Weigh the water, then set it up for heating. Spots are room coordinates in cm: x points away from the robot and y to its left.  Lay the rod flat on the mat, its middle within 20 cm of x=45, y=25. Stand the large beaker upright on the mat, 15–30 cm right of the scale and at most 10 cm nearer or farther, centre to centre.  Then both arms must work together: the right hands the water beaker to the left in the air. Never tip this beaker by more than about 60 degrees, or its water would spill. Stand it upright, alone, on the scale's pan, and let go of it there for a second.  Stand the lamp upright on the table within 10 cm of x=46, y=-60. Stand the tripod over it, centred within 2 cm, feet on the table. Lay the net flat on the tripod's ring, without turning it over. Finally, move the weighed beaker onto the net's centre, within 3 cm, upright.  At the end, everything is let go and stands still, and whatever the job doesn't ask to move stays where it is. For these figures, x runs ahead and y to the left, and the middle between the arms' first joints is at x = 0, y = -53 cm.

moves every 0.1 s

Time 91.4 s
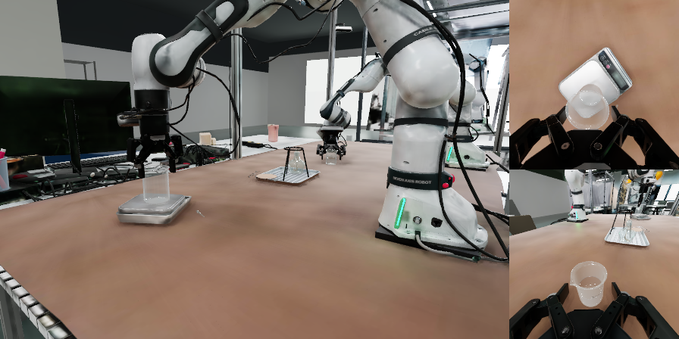C512 R603570639484547414402501519088e692450670 L439551453500600499567500574088e544429444

R498503498 L494503503
R498502499 L495500502
R499500499 L497499501
L499498500
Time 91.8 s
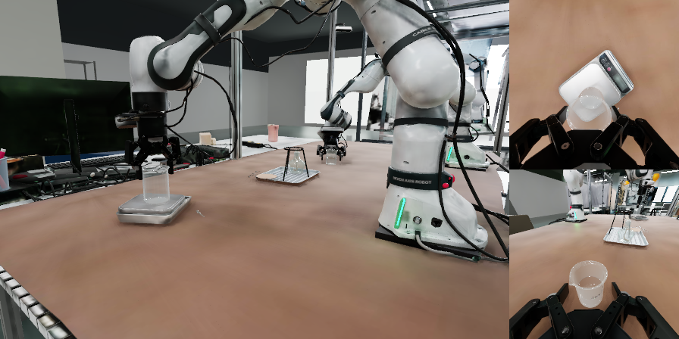C512 R603571639482547414402500520088e692450670 L437551454500600500567500574088e543430445

hold
L502499500
L503499500
L503499500
L503499500
L503499500
L502499500
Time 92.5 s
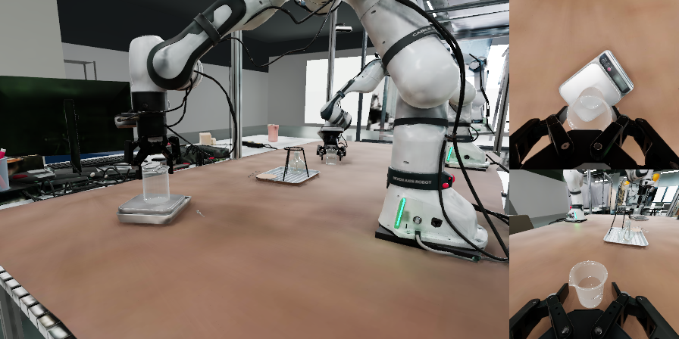C512 R603571639482547414402500520088e692450670 L437551454500600500567500574088e543430445

hold
hold
hold
R499499501500500500460 L501499500500500500460
R499499500500500500460 L501499500500500500460
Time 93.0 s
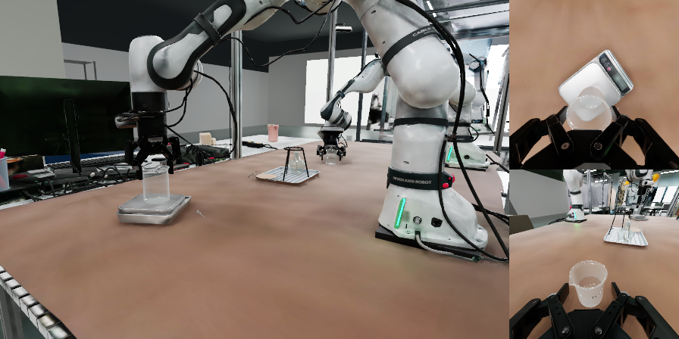C512 R603571639482547414402500520078e692450670 L437551454500600500567500574080e543430445

R499499500500500500460 L501499500500500500460
R499499500500500500460 L501499500500500500460
R499499500500500500460 L500499500500500500460
R500500500500500500460 L500499500500500500460
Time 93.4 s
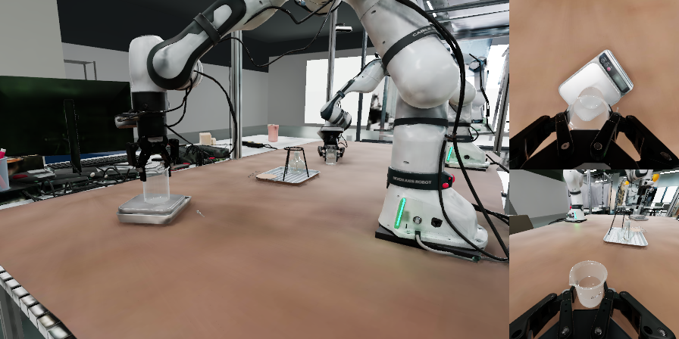C512 R603571639482547414402500520053e692450670 L437551454500600500567500574069e543430445

R500500500500500500460 L500499500500500500460
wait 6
R499492499 L500489500
R498485498 L500479500
R498476497 L507472517500502500490
R498468496 L513469533500504501490
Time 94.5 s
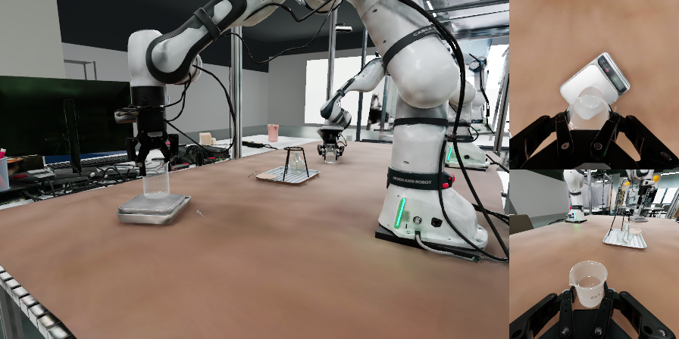C512 R601568639481547414402498520053e693449669 L437547456501600501568499574069e545429445

R500464496 L523481555499506501490
R503463495499501497490 L530494571498508501490
R507466494499500496490 L536507579497509500490
R509470494499500496490 L538514578496509500490
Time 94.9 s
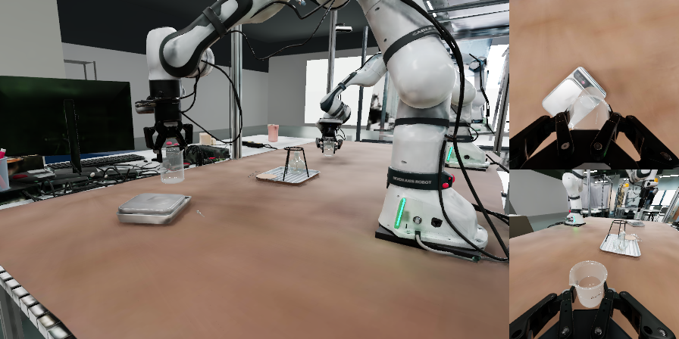C512 R598559638480547414402497521053e695444668 L445543478502600504575496567069e549426449

R510477494499500496490 L534515572496508501490
R511482495499500496490 L529514566496507502490
R511489496499500496490 L522516557496506503490
R511493496499500496490 L518518551496506504490
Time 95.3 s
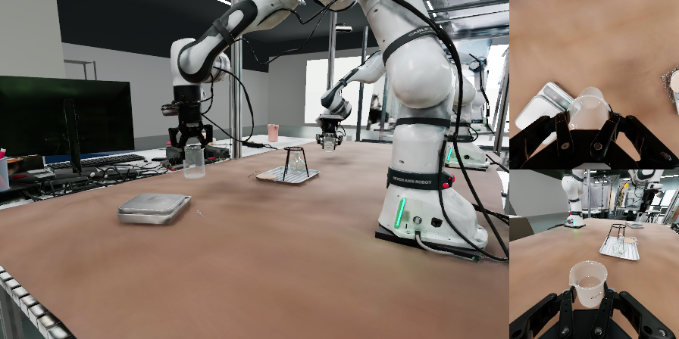C512 R598555637480547414402497521053e696442667 L455545501504600503581495559069e552427455

R511495497499500496490 L510529537497505504490
R510496497499500496490 L504538526497504504490
R510495497499500496490 L498542511497502504490
R509495497499500497490 L495543502497501503490
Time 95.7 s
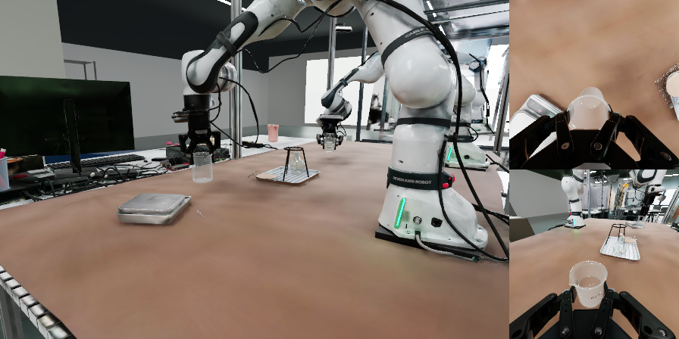C512 R599555637481547414402498521053e697441667 L459553510503600503583496555069e551430459

R508495498 L494536498497500503490
R507496499 L494528498497501503490
R504497500 L494517499498501503490
R502499501 L494510500498501503490
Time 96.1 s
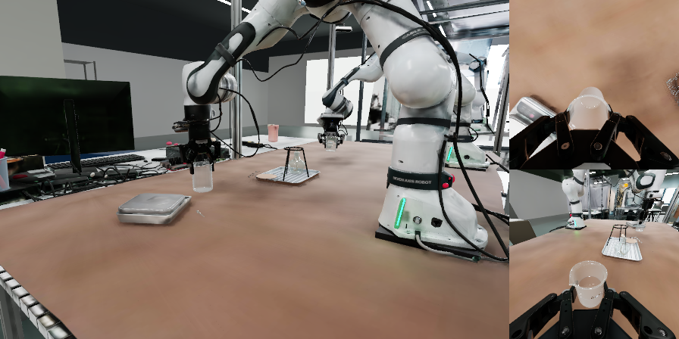C512 R601553636481547414402500521053e698440666 L459560509503600502584497555069e549433461

L494506500498501503490
R500502501 L493506500498501503490
R500502501 L493506500498500503490
R500502501 L493506500498501503490
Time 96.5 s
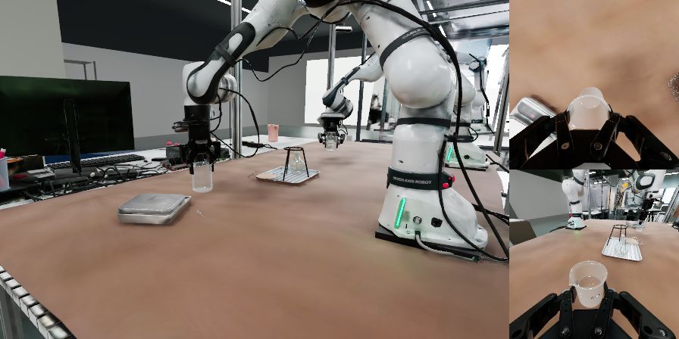C512 R601553636481547414402500521053e698439666 L459560509502600501584498554069e549433461

R500502501 L494506500498500503490
R500502501 L496506500
R500502501 L498504500
R500502501 L499502500
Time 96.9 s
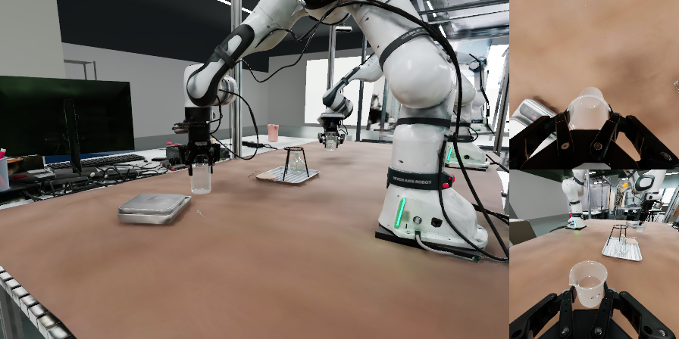C512 R601553637481547414402500521053e698439666 L458562509500600500584500554069e548433462

R500502501
R500502500
L499498500
hold
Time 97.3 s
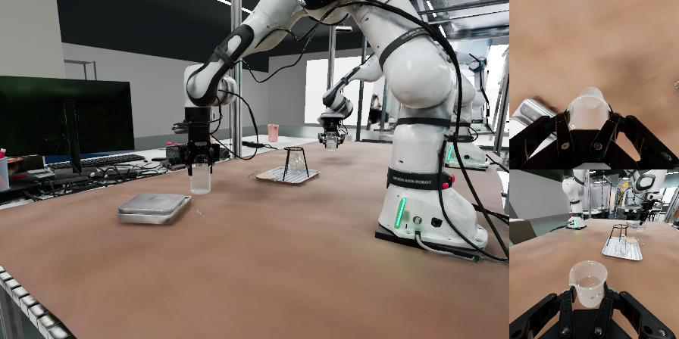C512 R601553637481547414402500521053e698439666 L457561509500600500584500555069e548434462

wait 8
R498500500
R498500500
R498500500
R498500500 L501500499500500499519
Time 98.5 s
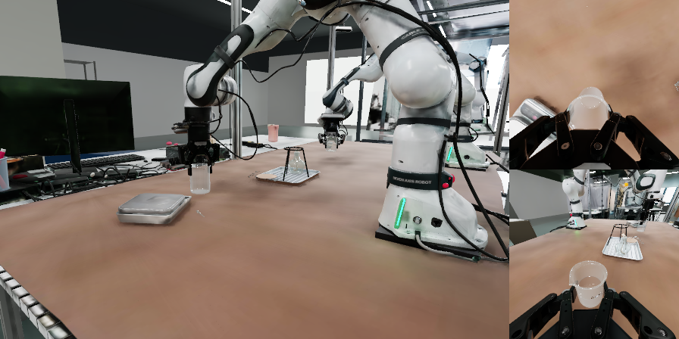C512 R601554637482547414402500521053e698440666 L457561509500600500584500555069e548434462

L501500500500500499519
L501500500500500500519
L500499501501500500515
hold
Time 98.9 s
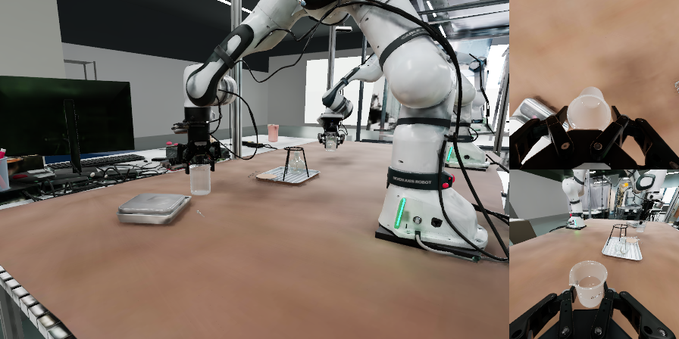C512 R601554637482547414402500521053e698440666 L457561509500600500584500555088e548433462

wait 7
R497496495 L501489500
R493492489 L501479500
R485485477500502500490 L505458502
R479478467500504499490 L510440503500502499500
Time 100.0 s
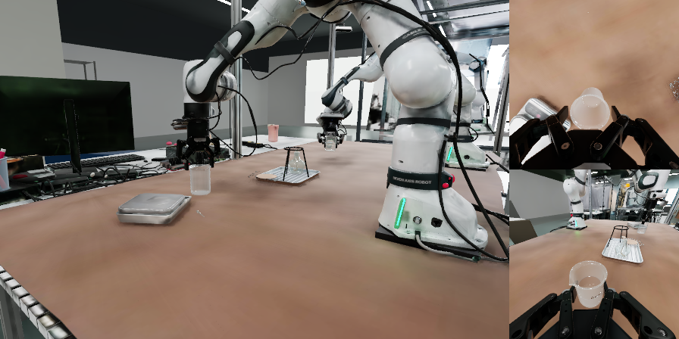C512 R599552633483547413402499519053e697440665 L457556510500600501584500555088e550431460

R471470456500506499490 L532438514503508499500
R464464449500509499490 L552443525506515500500
R461461445500510499490 L570455532507520501500
R461461444500510498490 L584466533508523500500
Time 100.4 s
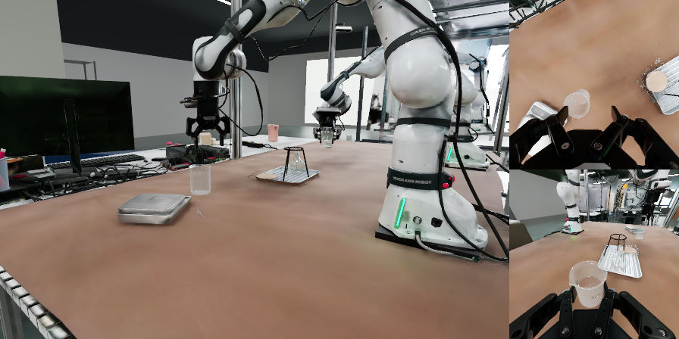C512 R590544618480547414402499522053e696438659 L468539519500600507590497543088e559423455

R461464444500510498490 L587471533509523500500
R460467445499511498490 L586472533510523501500
R459471445499511499490 L583472532511523501500
R458474445498511499490 L582471532511522501500
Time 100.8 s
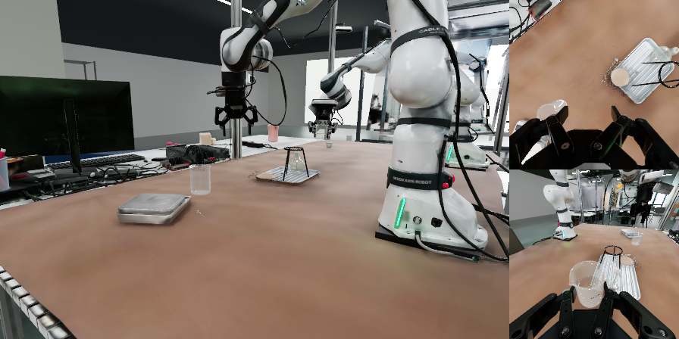C512 R579535601476548416404498527053e695437652 L491530532503599515598494520088e571415450

R459477446498511499490 L581471532511522501500
R458480448498511498490 L579470533511522502500
R459485451498511498490 L579470534511522502500
R459489454497511498490 L578470534512522502500
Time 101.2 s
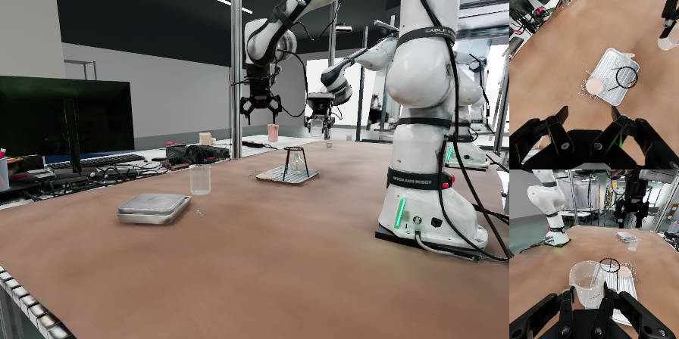C512 R570529584471549418405498532053e693438645 L514521544507597524600494497088e581410445

R461492459497510499490 L578471534512522501500
R463494463496510499490 L576471533512522501500
R466495468496509499490 L572472531511521501500
R469495472496508498490 L569473530510520501500
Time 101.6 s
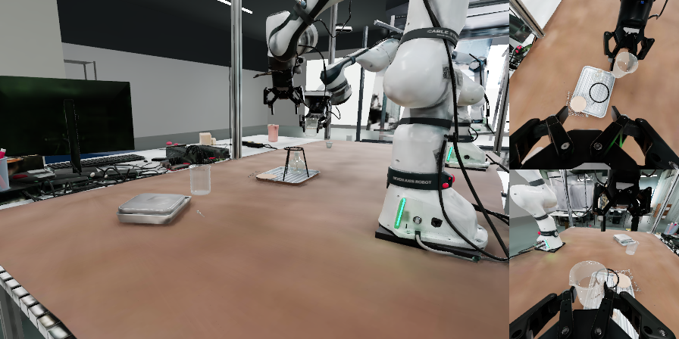C512 R562528573467549419407498537053e689443639 L536512556513594532596496474088e589408442

R473495477497508498490 L563480529510518501500
R476496480497507499490 L558487527509517501500
R480497486498507499490 L543506523507512500500
R484498489498506499490 L530521520504506500500
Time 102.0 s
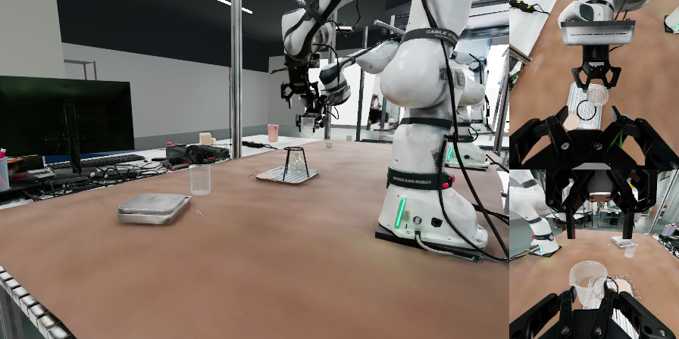C512 R557527566465548419408498539053e687446636 L553508565518591537591499459088e592408441

R487498494498505498490 L517530516503502500500
R490498498498505498490 L510535515
R491498500499505498490 L506531513
R493499501499504498490 L504526511
